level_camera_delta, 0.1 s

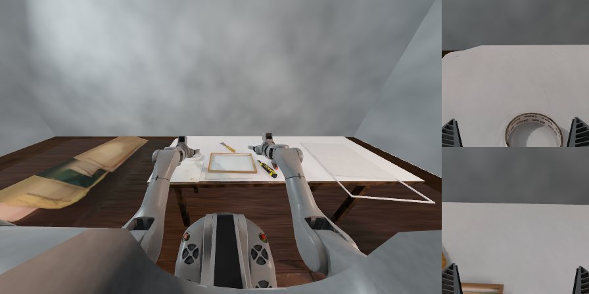R 259 437 752, 0 43 90, 100 0 0, 119. L -219 463 747, -2 47 88, 100 0 2, 119. Base. Camera 547, 0 50 86, 100 0 0

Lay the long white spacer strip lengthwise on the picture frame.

L500500500500500500499 B510500500
